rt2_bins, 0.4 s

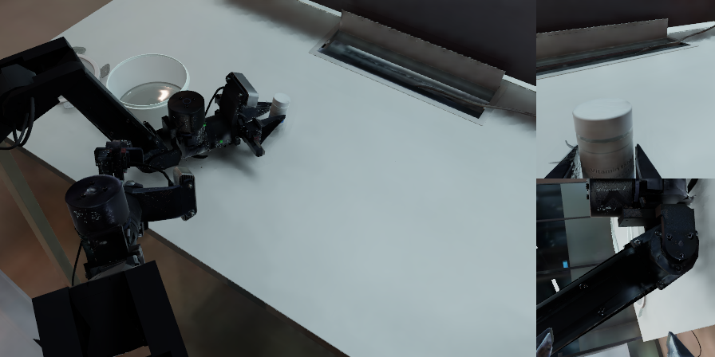R 280 91 150, 69 68 -26, -25 -10 -96, 67. L 596 65 36, 92 -37 -8, -38 -93 0, 32. Camera 4 -390 748, 50 39 -77, 62 -78 0

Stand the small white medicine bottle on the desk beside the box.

0 128 128 128 128 128 128 61 127 128 125 129 130 128 86
